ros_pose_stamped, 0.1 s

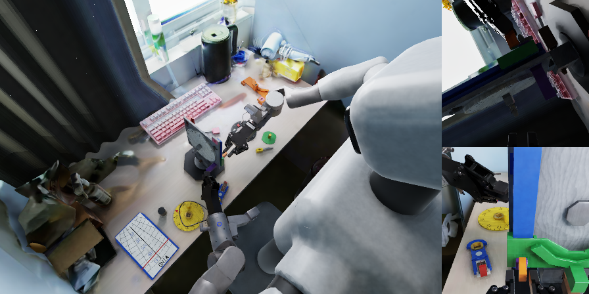R 366 -49 86, -3 97 -26, 100 3 0, 16. L 338 81 126, 87 -49 -9, 14 42 -90, 11. Camera 91 256 798, 37 -36 -85, -69 -72 0
right_pose: {position: {x: 0.3656, y: -0.0485, z: 0.0860}, orientation: {x: -0.553, y: -0.567, z: -0.424, w: 0.438}}
right_gripper: {position: 0.0157}
left_pose: {position: {x: 0.3379, y: 0.0812, z: 0.1261}, orientation: {x: -0.220, y: 0.705, z: -0.491, w: 0.462}}
left_gripper: {position: 0.0111}

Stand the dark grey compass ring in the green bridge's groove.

right_pose: {position: {x: 0.3668, y: -0.0536, z: 0.0890}, orientation: {x: -0.553, y: -0.567, z: -0.426, w: 0.437}}
right_gripper: {position: 0.0148}
left_pose: {position: {x: 0.3379, y: 0.0810, z: 0.1263}, orientation: {x: -0.220, y: 0.705, z: -0.491, w: 0.462}}
